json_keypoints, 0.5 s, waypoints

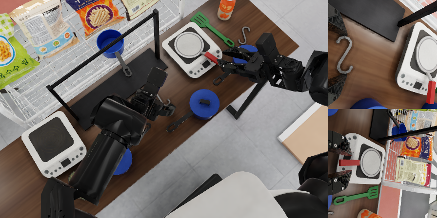R 413 -417 114, 82 13 -56, 17 -99 1, 31. L 464 -193 16, 19 -51 -84, -94 -34 -1, 78. Camera 174 47 1040, 24 -21 -95, -66 -75 0
{"right": {"points": [314.7, -433.0, 181.5, 408.4, -391.6, 114.0, 417.1, -441.9, 114.6]}, "left": {"points": [441.4, -131.5, 116.9, 418.1, -209.3, 15.9, 510.2, -176.2, 16.6]}}

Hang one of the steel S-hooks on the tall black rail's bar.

{"right": {"points": [314.8, -432.7, 181.9, 408.4, -390.8, 114.3, 417.3, -441.9, 114.9]}, "left": {"points": [437.8, -118.2, 168.7, 431.9, -196.0, 73.3, 483.9, -174.8, 69.4]}}
